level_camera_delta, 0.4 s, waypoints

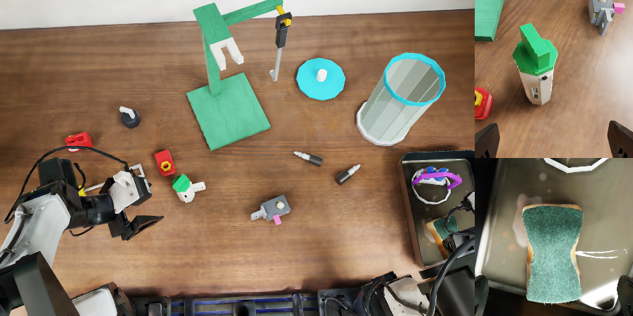R 457 811 139, -8 97 25, 95 0 32, 90. L -188 793 211, 74 61 29, 41 -6 -91, 76. Camera 890, -1 93 36, 100 1 0

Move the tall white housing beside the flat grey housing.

R500500500 L499507525510519488501
